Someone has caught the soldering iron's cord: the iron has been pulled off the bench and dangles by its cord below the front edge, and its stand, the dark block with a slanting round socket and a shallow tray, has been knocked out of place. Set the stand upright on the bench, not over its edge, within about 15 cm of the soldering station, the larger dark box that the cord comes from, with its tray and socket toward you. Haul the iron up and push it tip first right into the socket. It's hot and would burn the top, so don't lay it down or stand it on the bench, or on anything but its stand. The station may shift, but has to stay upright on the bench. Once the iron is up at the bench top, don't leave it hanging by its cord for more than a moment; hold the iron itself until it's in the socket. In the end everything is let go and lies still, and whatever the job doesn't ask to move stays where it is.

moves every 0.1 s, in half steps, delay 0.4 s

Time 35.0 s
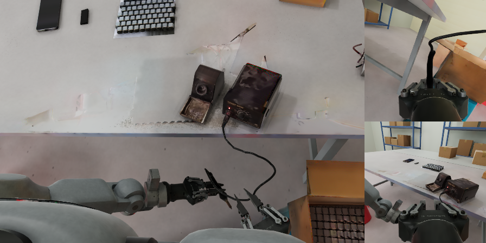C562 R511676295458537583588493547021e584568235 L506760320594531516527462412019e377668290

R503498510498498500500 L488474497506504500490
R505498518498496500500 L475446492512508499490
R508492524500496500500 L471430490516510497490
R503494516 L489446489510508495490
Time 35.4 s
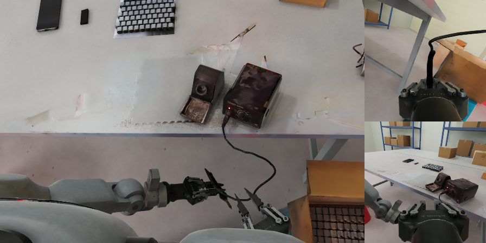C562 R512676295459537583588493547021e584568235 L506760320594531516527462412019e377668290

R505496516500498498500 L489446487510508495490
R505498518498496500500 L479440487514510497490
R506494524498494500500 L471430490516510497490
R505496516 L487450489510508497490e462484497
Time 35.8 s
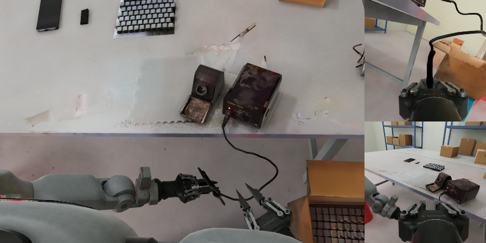C562 R512676298457538582587494549021e583565233 L501752320594530514524469408019e366663293

R505498514 L485450489508508497490e462484495
R505500516498496500500 L477440489512508497490
R507498520498494500500 L470430494516510497490
R507498516e495494480 L486448495510508495490
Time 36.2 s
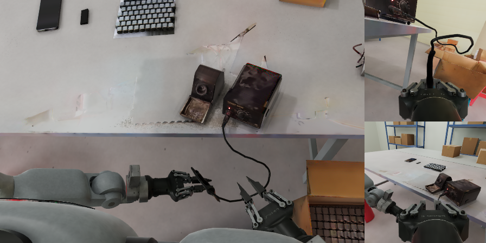C562 R513675302454539580586495551021e582563233 L496741318596527511518477404019e357658295

R505500514498498498500e494496476 L484452495512508497490
R507498520498498498500 L476444494516510497490
R508494524498496500500 L468430502518512497490
R505496516 L482452499512508497490
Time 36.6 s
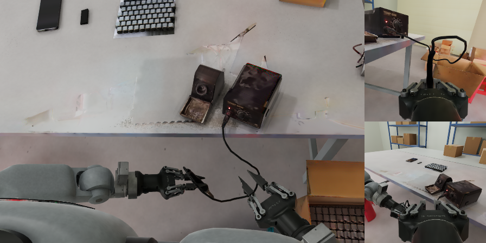C562 R514675305452539578584496554021e582561233 L492731317596525508512484402019e349654295

R505498516500496498500 L482452501512508497490e472480494
R505498518e497502478 L474444504518512497490e468474494
R508496524498496500500e496504474 L467432514520512497490
R507496516 L483452509514508497490
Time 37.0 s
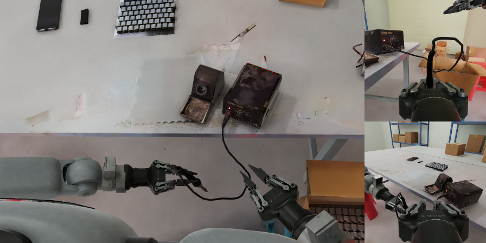C562 R515675308451541577583497555021e581560230 L487720317597523504506494400019e342647296

R507496518500496498500 L483452511514510495490
R507498520 L475444512518514497490
R510494525500496500500 L466436526524512496490
R508496524498494500500e499510480 L470434526524514494490
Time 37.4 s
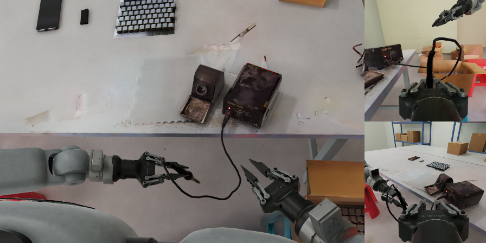C562 R516674311449542575582497558021e580560227 L482709318598521499498507400019e335641296

R508496526e501514478 L470438524524514496490
R508494526500496500500 L472442530522512497490e482478493
R506496524498494500500 L472444532522514497490e486484495
R508496528498496500500 L472446538524514496490
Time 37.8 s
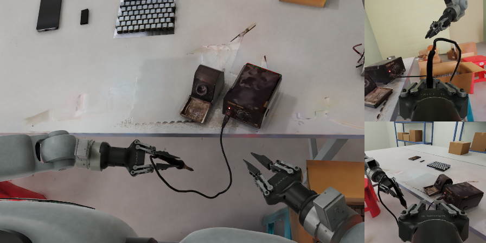C562 R517674315446543572580498560021e580561226 L476698321598518493489520403019e330634297

R506496524498496500500 L473456540522512497490
R506496524498496500500 L473460546524512496490
R508494528498494500500 L471464552526514496490
R506494524 L476466554522510497490
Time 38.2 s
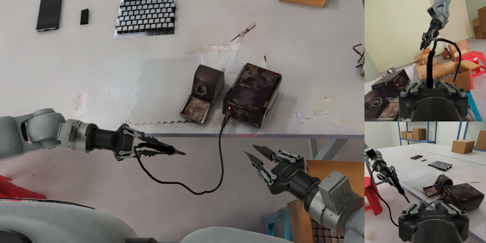C562 R519673319444545570578498563021e580563223 L471686326597518485480535409019e327629297

R505496514 L480472557520510499490e515510511
Re501510490 L482476555522514499490e521518515
Re499510490 L482474561522510495490
L489490539512504497490
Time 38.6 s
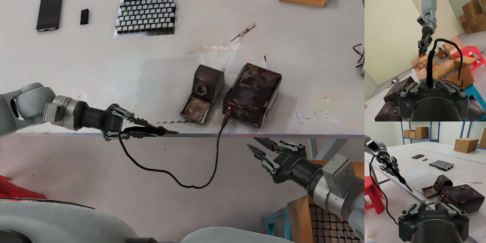C562 R520673324442546567575500566021e581565224 L465678334596517479473551418019e327626299

L490492533508504499490
L492490529510508499490
L492488535510506499490e525550490
L494492528508502497490
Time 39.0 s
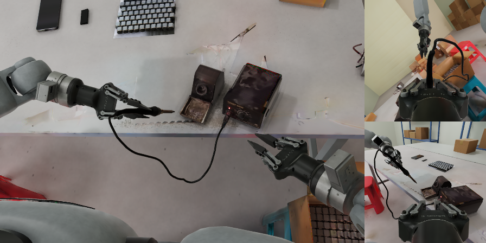C562 R520672325442546567575499566021e581566222 L462673342595519473467562428019e330627302

L493494522506500498490
L495494518506502498490
L495494516e527540490
L497494518504502498490
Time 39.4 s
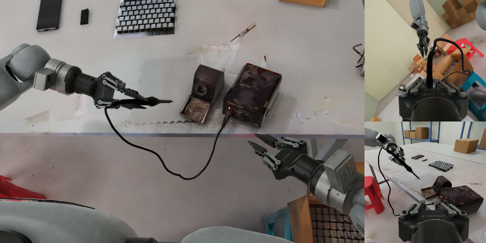C562 R520672325441546567575500566021e581566222 L460671348593520470464567435019e334633303

L495494518
L499494514504500498490
L498500506e512514497
hold
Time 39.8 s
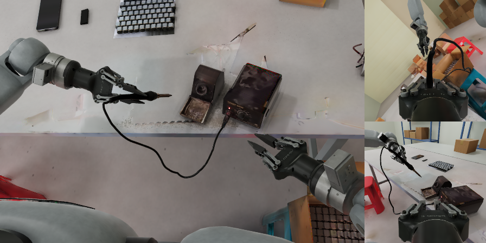C562 R520672325441546567575500566021e581566222 L459670351593521469464570438019e338641300

hold
hold
hold
hold
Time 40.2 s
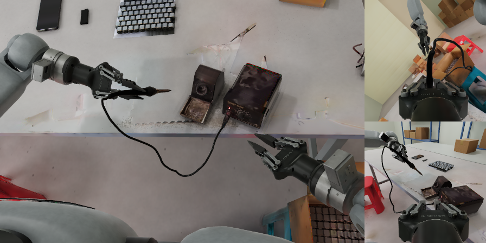C562 R520672325441546567575500566021e581566222 L459669353593521469464571440019e341644300

L528502496500486500490
L555506490500472500490
L570504473500470498490
L570498473502470498490e502546436
L571496475502470496490e510546435
L575494475502470496490
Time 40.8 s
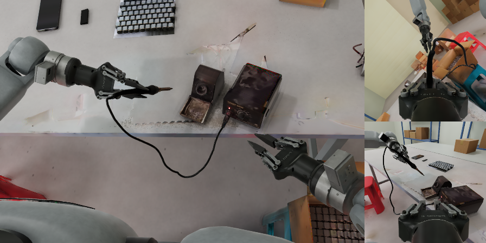C562 R520672325441546567575500566021e581566222 L461670355594521474467571438019e341645298

L545494481500482498490
L539494485502486496490
L540506499502482498490
L545506489500484498490
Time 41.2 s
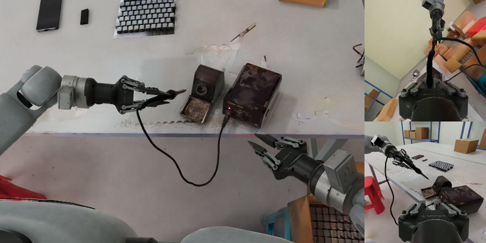C562 R520672325441546567575500566021e581566222 L474672352598521497482571432019e341654285

L528502492500492498490
L516506499
L509514511
L507516514
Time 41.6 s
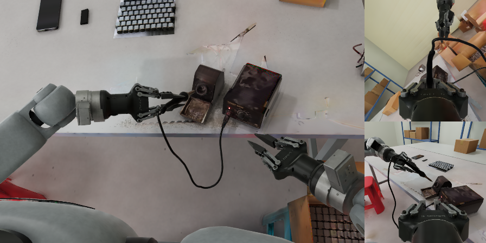C562 R520672325441546567575500566021e581566222 L484673351597520513494572431019e344659279

L505510514
L507510510
L507510510
L507510510
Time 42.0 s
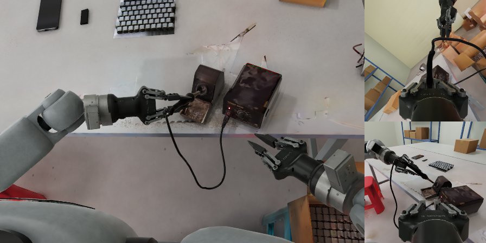C562 R520672325441546567575500566021e581566222 L487675351597520515496572431019e347661278

L505508510
L504504506
hold
hold
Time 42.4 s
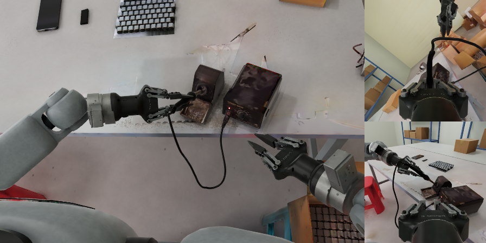C562 R520672325441546567575500566021e581566222 L488677353597520515496572430019e349662279

hold
hold
hold
hold
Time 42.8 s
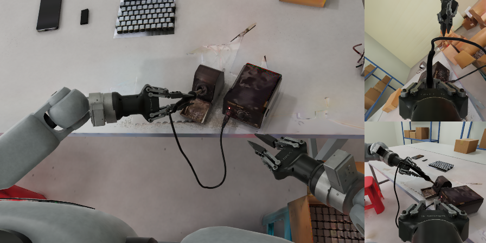C562 R520672325441546567575500566021e581566222 L489678355597520515496572431019e350662280

hold
L502504504
L505508508
L505510510
L503510512
L503512512
L503512512
L505512510
L505512510
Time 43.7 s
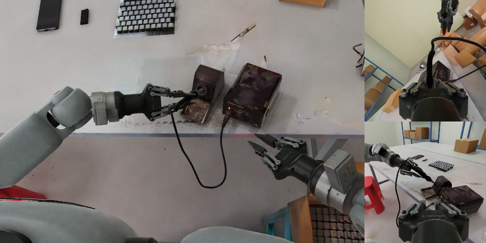C562 R520672325441546567575500566021e581566222 L490679356597519515496572431019e351662280

L505512510
L503512512500498502490
L503510512
L503510510
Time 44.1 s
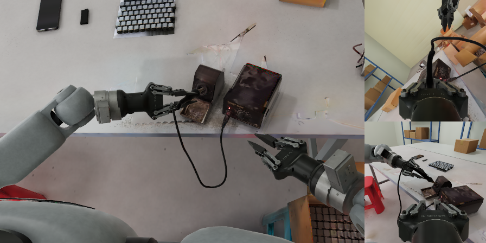C562 R520672325441546567575500566021e581566222 L491681358597519515496572431019e352663282

L505512510
L505512512
L505512512
L503512512
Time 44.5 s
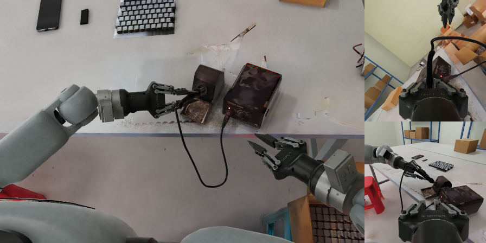C562 R520672325441546567575500566021e581566222 L491683360597520516496572431019e354663283

L503510512
L503510512
L505510512
L505512512
